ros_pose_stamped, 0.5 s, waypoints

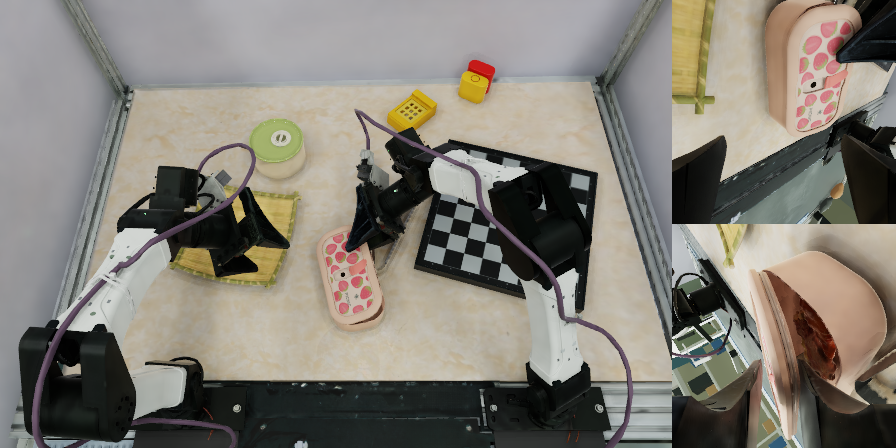R 284 12 72, -25 78 -57, 9 -57 -82, 25. L 239 168 137, 31 -64 -70, 16 -69 70, 86. Camera -160 15 960, 48 3 -88, 1 -100 -4
right_pose: {position: {x: 0.2839, y: 0.0121, z: 0.0725}, orientation: {x: -0.882, y: -0.098, z: 0.089, w: 0.452}}
right_gripper: {position: 0.0246}
left_pose: {position: {x: 0.2393, y: 0.1684, z: 0.1372}, orientation: {x: 0.913, y: 0.134, z: 0.117, w: 0.367}}
left_gripper: {position: 0.0861}

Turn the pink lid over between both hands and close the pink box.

right_pose: {position: {x: 0.2783, y: 0.0187, z: 0.0706}, orientation: {x: -0.927, y: -0.103, z: 0.091, w: 0.349}}
right_gripper: {position: 0.0408}
left_pose: {position: {x: 0.2392, y: 0.1683, z: 0.1373}, orientation: {x: 0.913, y: 0.134, z: 0.117, w: 0.367}}
left_gripper: {position: 0.0863}
